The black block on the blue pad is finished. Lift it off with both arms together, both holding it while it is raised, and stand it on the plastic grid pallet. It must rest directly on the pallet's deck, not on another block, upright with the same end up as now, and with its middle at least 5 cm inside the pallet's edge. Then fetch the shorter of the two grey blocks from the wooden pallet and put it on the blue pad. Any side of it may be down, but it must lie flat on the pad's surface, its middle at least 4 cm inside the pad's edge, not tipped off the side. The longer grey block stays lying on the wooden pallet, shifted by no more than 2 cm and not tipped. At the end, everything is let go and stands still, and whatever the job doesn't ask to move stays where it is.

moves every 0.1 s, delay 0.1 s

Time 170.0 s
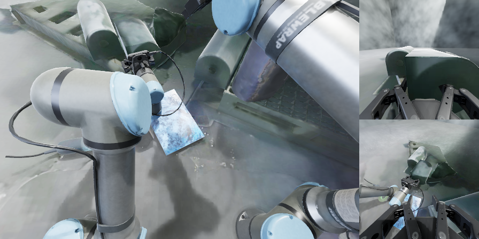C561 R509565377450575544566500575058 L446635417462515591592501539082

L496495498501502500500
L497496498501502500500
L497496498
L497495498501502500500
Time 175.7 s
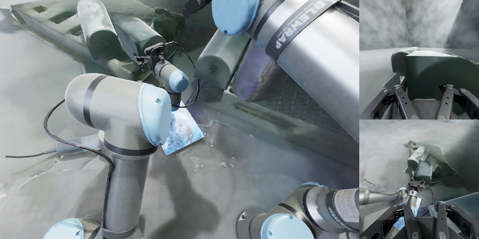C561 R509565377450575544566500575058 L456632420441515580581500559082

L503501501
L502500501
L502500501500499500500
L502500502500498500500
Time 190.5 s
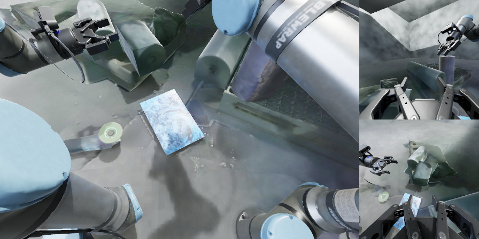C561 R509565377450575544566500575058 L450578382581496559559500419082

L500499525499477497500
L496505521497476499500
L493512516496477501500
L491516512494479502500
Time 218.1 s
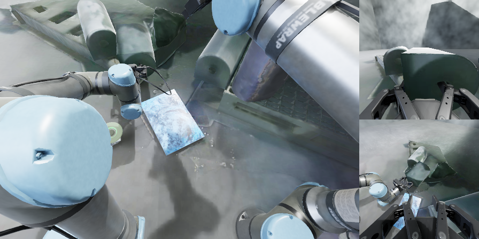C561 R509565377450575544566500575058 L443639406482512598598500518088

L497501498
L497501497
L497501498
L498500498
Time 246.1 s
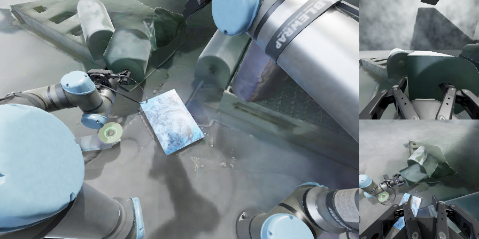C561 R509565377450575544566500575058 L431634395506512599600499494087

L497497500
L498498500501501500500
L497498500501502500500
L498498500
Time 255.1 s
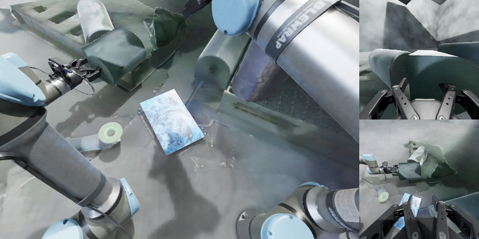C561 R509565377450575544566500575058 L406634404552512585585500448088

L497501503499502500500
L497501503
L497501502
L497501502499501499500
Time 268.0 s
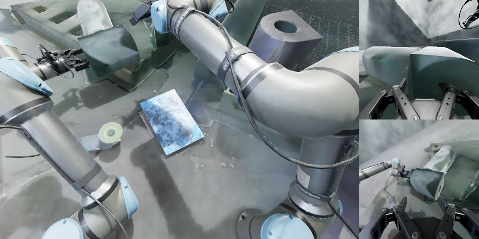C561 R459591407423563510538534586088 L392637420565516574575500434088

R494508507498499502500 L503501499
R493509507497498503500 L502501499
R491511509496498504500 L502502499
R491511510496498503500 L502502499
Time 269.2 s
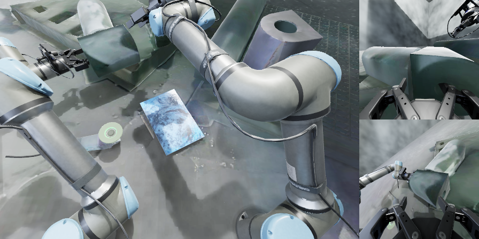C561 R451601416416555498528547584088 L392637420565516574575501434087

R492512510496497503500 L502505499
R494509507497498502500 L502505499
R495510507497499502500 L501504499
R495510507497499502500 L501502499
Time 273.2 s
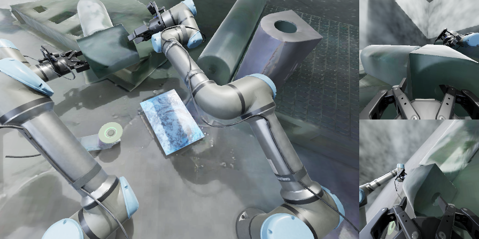C561 R442626427409536478509568573088 L392639420565516574575499434087

hold
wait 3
R500499500500499501500
R500500499501499502500
R500502498501498502500
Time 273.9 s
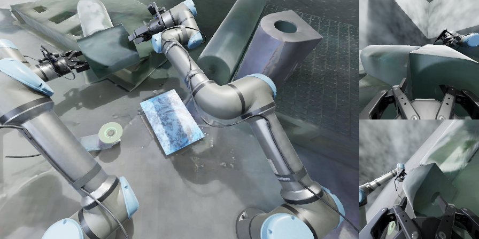C561 R442624427409535477508568573088 L392639420565516574575499434087

R500506498502498502500
hold
R499504499502499502500
R499506499
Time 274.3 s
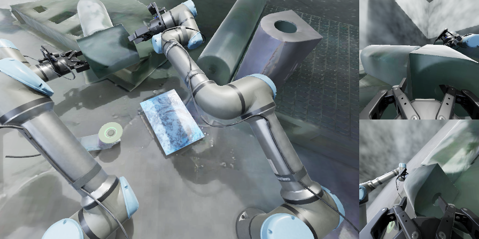C561 R442625426409534477505566575088 L392639420565516574575499434087

R499505498501499501500
R499503498501498501500
R499503498502498502500
R499502498
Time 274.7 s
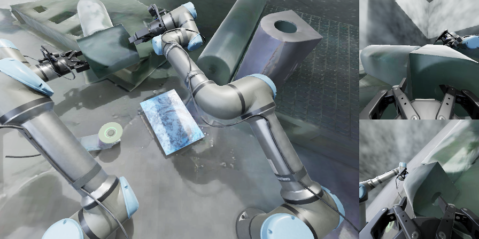C561 R442625426409533475502564576088 L392639420565516574575499434087

R499505498501499502500
R500503498501498502500
R499501498502498502500
R500504499
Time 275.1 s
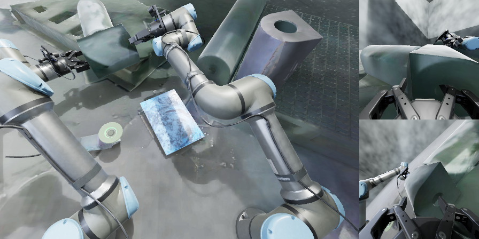C561 R442626425408531474499563578088 L392639420565516574575499434087

R499506499501499501500
R499504498
R499502498502498502500
R499505498502498502500
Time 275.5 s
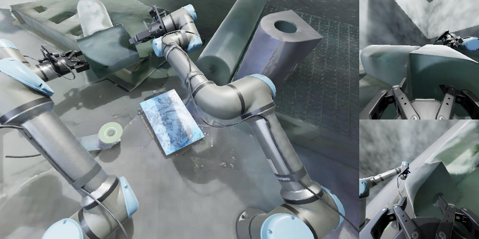C561 R442627425408530474498562579088 L392639420565516574575499434087

R499502498502498502500
R499505498501499501500
R499506498501499501500
R499505498
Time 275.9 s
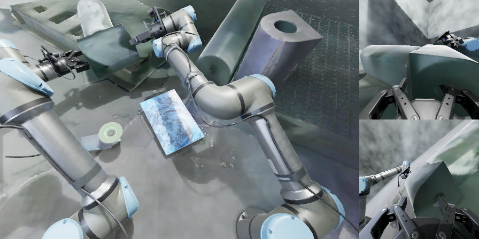C561 R442628424408529473495560580088 L392639420565516574575499434087

R499501498502498502500
R499503498502498502500
R499502498502498502500
R499505498
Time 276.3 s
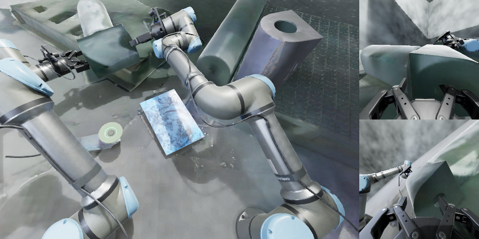C561 R442627423408527472492557582088 L392639420565516574575499434087

R499506498501499501500
R499505498
R499502498502498502500
R499504498501498502500
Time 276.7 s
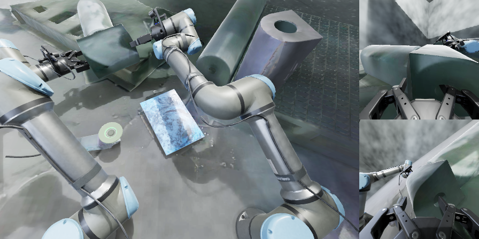C561 R442628423408527471491556582088 L392639420565516574575499434087

R499503498501498502500
R499505498501499502500
R499505498502499502500
R499505498
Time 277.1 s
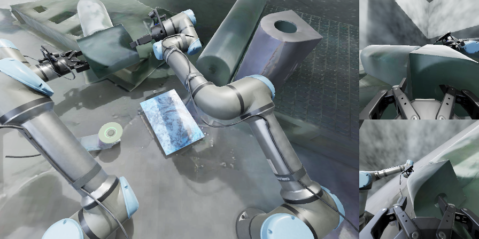C561 R441628422408524470487554583088 L392639420565516574575499434087

R498504498
R498504498
R497503498500499500500
R496503498
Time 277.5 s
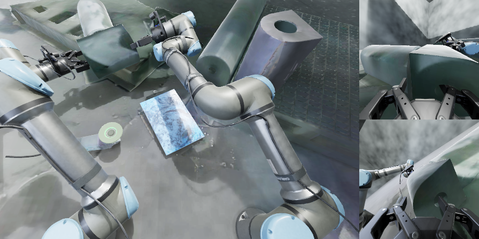C561 R441629422408524470487553584088 L392639420565516574575499434087

R496501498501499501500
R496505497
R497504498
R496505498
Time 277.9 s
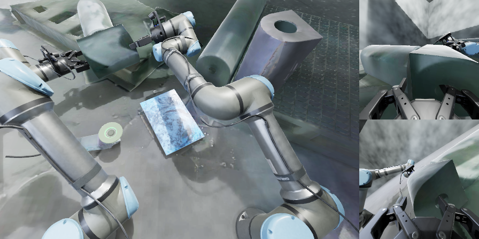C561 R440629421408524470486552584088 L392639420565516574575499434087

R496503498
R496504498
R496505498
R496504498
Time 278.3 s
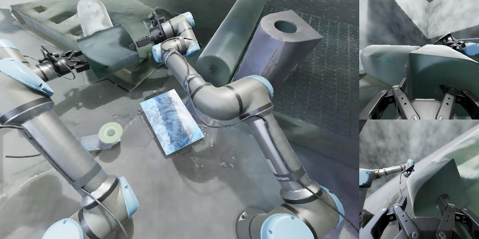C561 R440629421408524470486552584088 L392639420565516574575499434087

R496504498
R496505498
R496505499
R496505499
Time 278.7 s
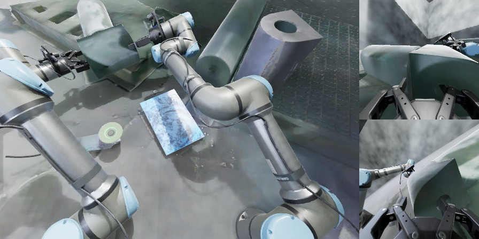C561 R439629420408524470485552584088 L392639420565516574575499434087

R496505499
R496505498
R496505498
R496505498
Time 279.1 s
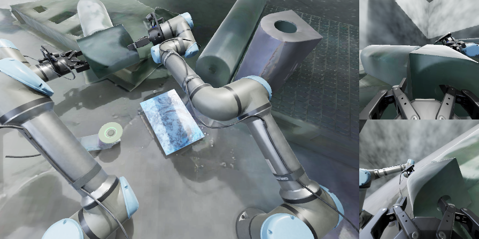C561 R438629420408524470485552584088 L392639420565516574575499434087

R496505498
R495506498
R496505498
R496505498
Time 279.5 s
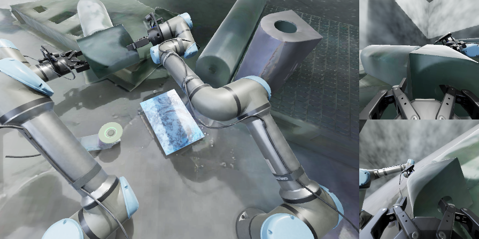C561 R437630420408524470486552584088 L392639420565516574575499434087

R496504498
R496504498
R496504498
R496504499
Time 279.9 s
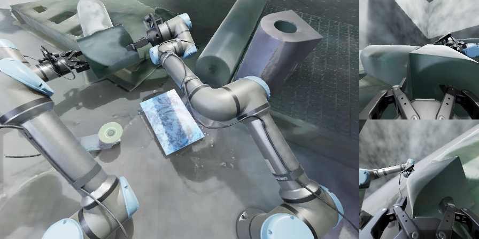C561 R436630419408524470485552584088 L392639420565516574575499434087

R496505499
R496505499
R496505498
R497504498
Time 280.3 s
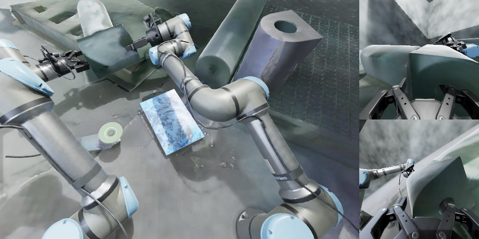C561 R435630419408524470486552584088 L392639420565516574575499434087

R498504499
R498504499
R498503499
R498503499
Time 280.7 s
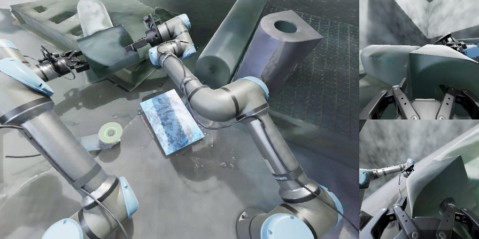C561 R435630419408524470486552584088 L392639420565516574575499434087

R499503499
R499503500
R499503500
R499502500
R499504499
R499504499
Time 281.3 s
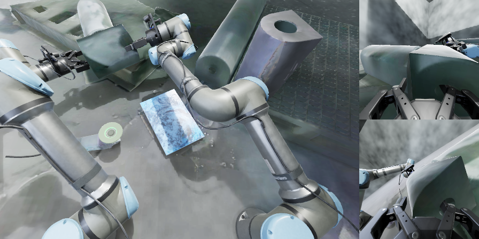C561 R435630419408524469486552584088 L392639420565516574575499434087

R499503499
R499502500
R499502500
hold
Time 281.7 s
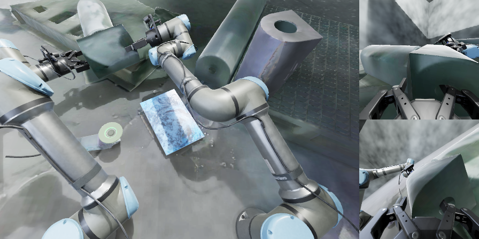C561 R435631419408524469486552584088 L392639420565516574575499434087

R499503499
R499503499
R499502500
hold
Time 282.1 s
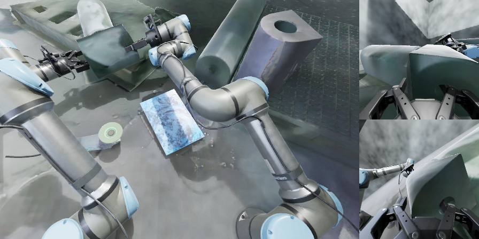C561 R435631419408524469486552584088 L392639420565516574575499434087

hold
R499503499
R499503499
R499502499
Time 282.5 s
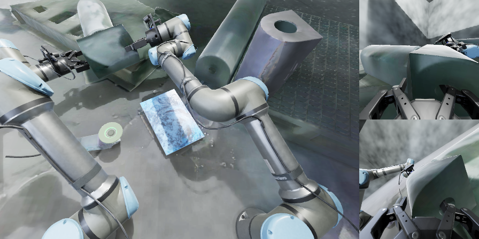C561 R435631419408524469486552584088 L392639420565516574575499434087

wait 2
R500502500
R501503499
R501503499
R501503499
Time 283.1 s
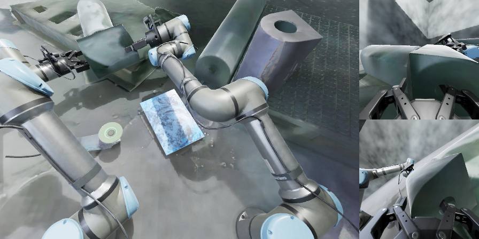C561 R435633419408524469486553584088 L392639420565516574575499434087

R501499500
R501500500
R501500501
hold
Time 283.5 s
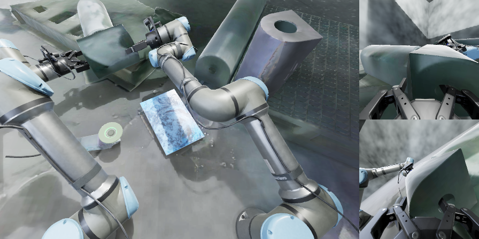C561 R435633419408524469486553584088 L392639420565516574575499434087

R501500501
R501502501
R502503502
R502504502
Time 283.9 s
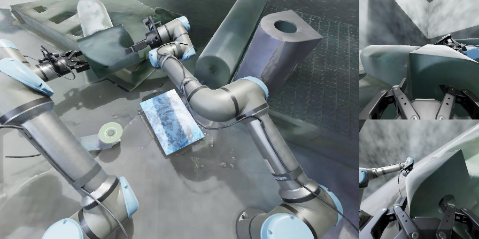C561 R435633419408524469486552584088 L392639420565516574575499434087

R502504503
R502503502
R502503502
R502504502
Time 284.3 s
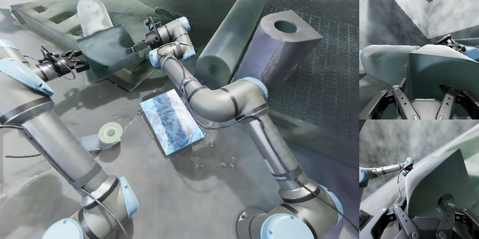C561 R435634419408523469485552584088 L392639420565516574575499434087

R502504502
R502505502
R502505502
R502505502
R502505502
R501505502
R501505501
R501504501
R502504501
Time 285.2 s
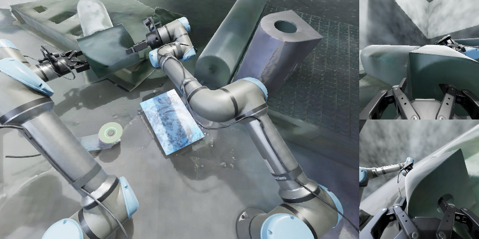C561 R435634419408523469485552584088 L392639420565516574575499434087

R501503501
R501503501
R501503501
R501503501
R500503501 L497499496
R500503501 L494498492500499500500
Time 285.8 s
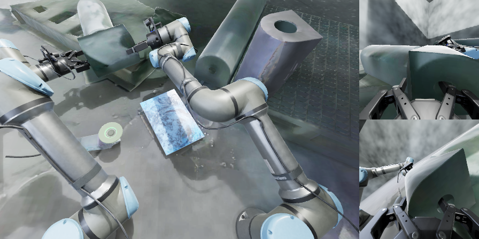C561 R435634419408524469485552584088 L392639420565516574575499434087

R501503501 L492498490
R501503500 L492498491500498500500
R501503500 L493497492
R501502501 L493497492
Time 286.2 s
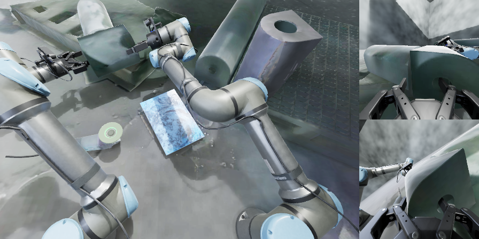C561 R436635419408523469485552584088 L389639416564516575576499435087

L495497494501499500500
L495498495502499499500
L496498495503498498500
L495497495503499498500
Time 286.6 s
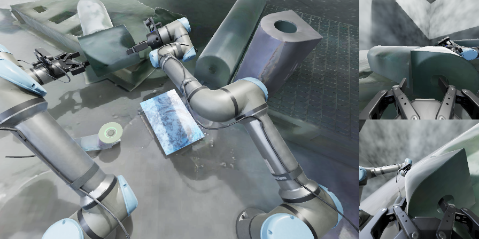C561 R436635419408524469485552584088 L388638415563514576577500436087

L497496495503499498500
L496497496503499498500
L497498496503499498500
L497497496503499498500
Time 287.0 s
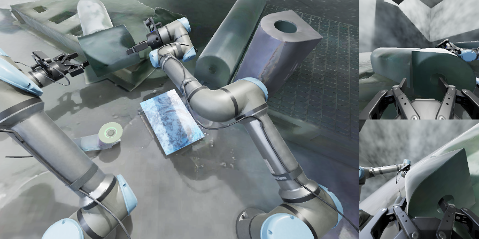C561 R436635419408524469485552584088 L386637413563510577578500437087

L497497496503499498500
L497498497
L498498497502500499500
L498498498502500499500
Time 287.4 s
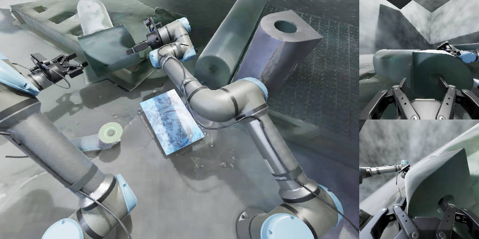C561 R436635419408524469485552584088 L386637412562506578578500438087

L498498497
L498498498502499498500
L498498498
L498498497502499498500
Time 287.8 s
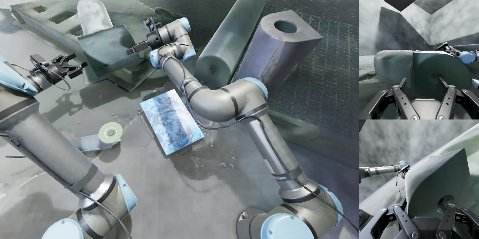C561 R436635419408524469485552584088 L385637412562503579579499438087

L497498497
L498498497502499499500
L498498498
L498498498502500499500
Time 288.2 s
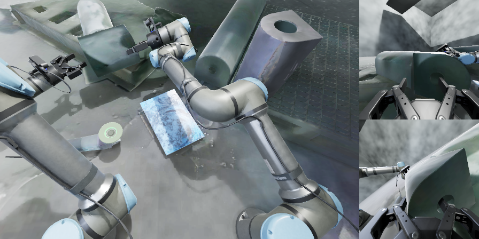C561 R436635419408524469485552584088 L384636411561501579579500439087

L498498498502500499500
L499498498
L500498499
hold
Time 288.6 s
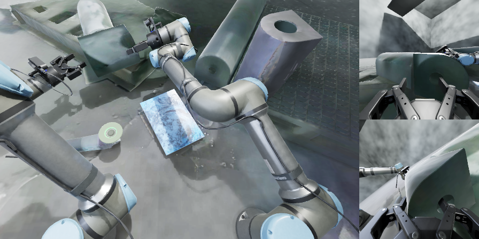C561 R436635419408524469485552584088 L384636410561499579579500439087

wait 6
L501497500501502500500
L503495501501505499500
L506492501501508499500
L508492500501510500500
